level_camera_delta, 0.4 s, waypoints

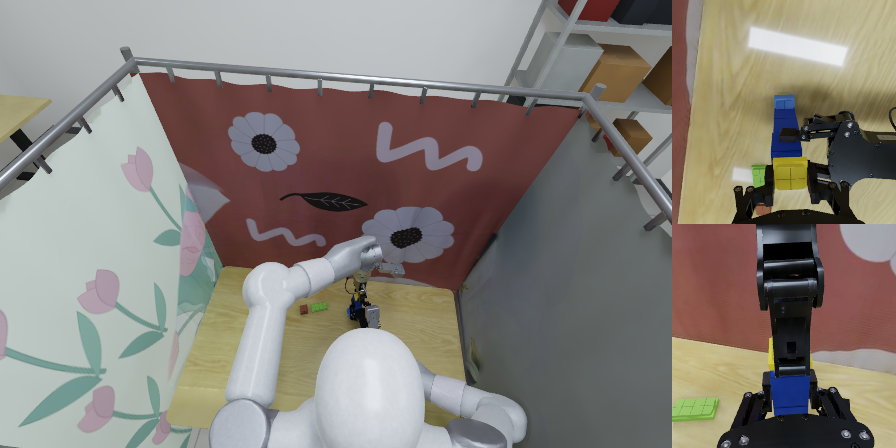R 117 1117 539, -22 16 96, 97 0 23, 31. L 116 1068 546, 0 100 0, 23 0 -97, 30. Camera 1230, 2 77 63, 100 -3 0

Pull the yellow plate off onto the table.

R500501499500500500488 L498494502500499500490
